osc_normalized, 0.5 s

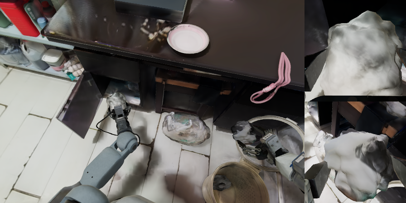R 439 -168 565, 58 57 -58, 80 -53 28, 80. L 465 455 300, 70 63 -35, 67 -74 -1, 92. Camera 111 81 1195, 44 18 -88, 39 -92 0

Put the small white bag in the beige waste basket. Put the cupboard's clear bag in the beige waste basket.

[0.000, 0.000, 0.000, 0.000, 0.000, 0.000, 0.22, -0.109, -0.585, 0.192, 0.019, 0.073, -0.547, -0.48]
